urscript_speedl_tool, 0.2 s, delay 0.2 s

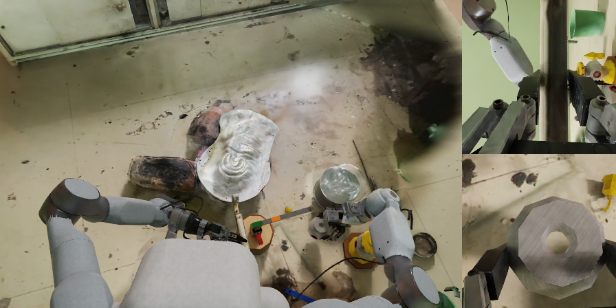R 351 1389 387, -50 86 -3, -6 0 100, 78. L 58 1196 291, 95 0 -32, 0 100 0, 26. Camera 1476, 1 89 45, 100 -2 0

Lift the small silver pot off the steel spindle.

speedl(in_tool([-0.036, -0.001, 0.057, 0.00, 0.00, 0.00]), a=5) # right
rq_move(162) # right
speedl(in_tool([0.000, 0.000, 0.000, 0.00, 0.00, 0.00]), a=5) # left
rq_move(255) # left
